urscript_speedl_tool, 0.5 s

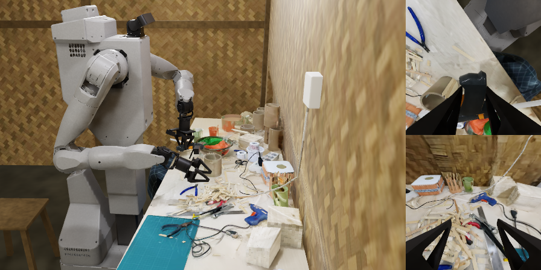R 21 733 1498, 92 37 -13, -12 -4 -99, 89. L -99 741 1855, -5 100 -6, -68 1 74, 42. Camera 883, 0 34 94, 100 0 0

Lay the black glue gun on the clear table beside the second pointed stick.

speedl(in_tool([0.000, 0.000, 0.000, 0.00, 0.00, 0.00]), a=5) # right
rq_move(3) # right
speedl(in_tool([0.005, 0.064, 0.097, -0.04, 0.01, 0.03]), a=5) # left
rq_move(255) # left
